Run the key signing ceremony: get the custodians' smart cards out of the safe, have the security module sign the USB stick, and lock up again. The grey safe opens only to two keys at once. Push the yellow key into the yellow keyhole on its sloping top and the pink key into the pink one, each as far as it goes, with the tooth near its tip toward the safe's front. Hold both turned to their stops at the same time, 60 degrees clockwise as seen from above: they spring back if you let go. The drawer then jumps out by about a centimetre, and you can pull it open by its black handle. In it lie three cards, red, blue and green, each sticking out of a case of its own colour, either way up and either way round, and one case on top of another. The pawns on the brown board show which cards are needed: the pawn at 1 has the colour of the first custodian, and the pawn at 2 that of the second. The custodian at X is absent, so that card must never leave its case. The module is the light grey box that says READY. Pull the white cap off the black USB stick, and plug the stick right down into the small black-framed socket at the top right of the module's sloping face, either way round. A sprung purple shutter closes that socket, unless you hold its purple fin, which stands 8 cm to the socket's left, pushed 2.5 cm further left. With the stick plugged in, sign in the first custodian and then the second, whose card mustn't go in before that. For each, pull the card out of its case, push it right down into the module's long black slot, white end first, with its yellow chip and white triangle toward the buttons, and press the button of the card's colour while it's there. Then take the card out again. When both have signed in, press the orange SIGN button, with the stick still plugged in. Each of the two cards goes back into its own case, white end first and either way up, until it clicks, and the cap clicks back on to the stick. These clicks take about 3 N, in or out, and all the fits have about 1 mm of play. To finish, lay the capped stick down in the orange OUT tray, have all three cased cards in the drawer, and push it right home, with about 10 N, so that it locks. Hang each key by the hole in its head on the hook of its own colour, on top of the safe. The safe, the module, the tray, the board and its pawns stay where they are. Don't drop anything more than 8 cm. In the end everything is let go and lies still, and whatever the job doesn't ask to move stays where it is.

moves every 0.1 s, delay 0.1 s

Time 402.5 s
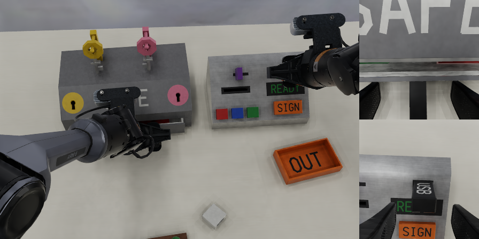C556 R557649378496579562600500506054 L474679357495589545600502508073

L500489515504499498500
L500489514504499498500
L500489513504499498500
L500489513504499498500
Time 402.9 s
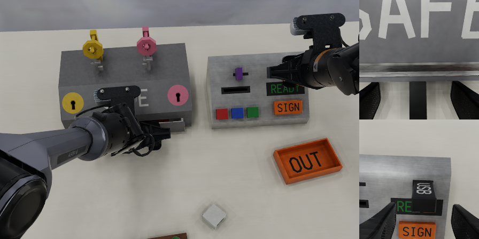C556 R557649378496579562600500506054 L474680358495589545600502508073

L500489513504499498500
L500490512503499498500
L500491510503499499500
L501492506
L502494503
